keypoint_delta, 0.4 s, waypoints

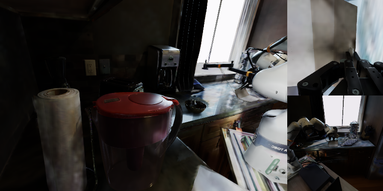R 843 336 1107, -29 85 44, -46 -53 71, 9. Camera 403, 2 37 93, 100 -4 0

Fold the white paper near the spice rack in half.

R502500503496495507504504495
